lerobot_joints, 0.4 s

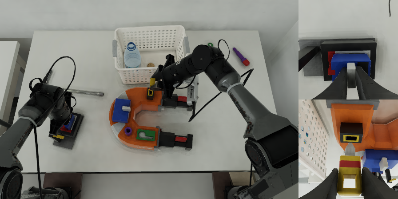R joints 24 104 -86 35 61 106, 343 -21 175, 7 58 -81, -99 11 -1, 27. L joints -9 88 -50 6 56 -88, 257 283 73, 3 11 -99, 97 -26 0, 10. Camera 2 5 856, 39 -1 -92, -1 -100 1
{"right_j1.pos": 23.9, "right_j2.pos": 103.8, "right_j3.pos": -85.7, "right_j4.pos": 35.4, "right_j5.pos": 60.8, "right_j6.pos": 105.7, "right_grip.pos": 30, "left_j1.pos": -8.6, "left_j2.pos": 87.8, "left_j3.pos": -50.3, "left_j4.pos": 6.1, "left_j5.pos": 56.1, "left_j6.pos": -87.6, "left_grip.pos": 11}

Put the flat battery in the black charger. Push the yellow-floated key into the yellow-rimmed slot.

{"right_j1.pos": 23.9, "right_j2.pos": 103.8, "right_j3.pos": -85.7, "right_j4.pos": 35.4, "right_j5.pos": 60.8, "right_j6.pos": 105.7, "right_grip.pos": 14, "left_j1.pos": -8.6, "left_j2.pos": 89.2, "left_j3.pos": -48.7, "left_j4.pos": 6.3, "left_j5.pos": 53.0, "left_j6.pos": -88.3, "left_grip.pos": 0}
